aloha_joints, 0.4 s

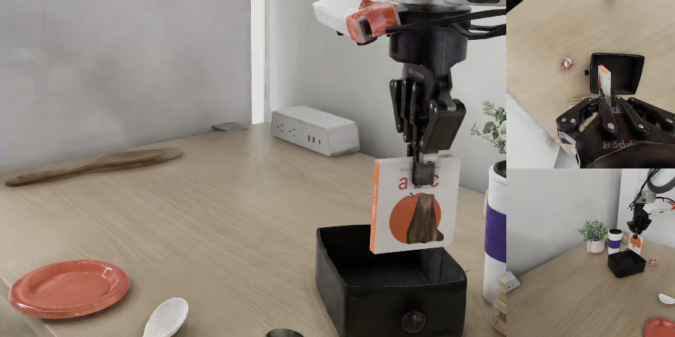R joints -8 30 0 -93 0 123 21, 680 -85 183, 0 0 -100, 48 88 0, 14. Camera 103 -537 426, 59 74 -32, 78 -62 0
[-0.131, 0.517, 0.008, -1.620, -0.007, 2.150, 0.363, 0.16]

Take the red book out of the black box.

[-0.115, 0.372, 0.003, -1.841, -0.005, 2.224, 0.500, 0.00]
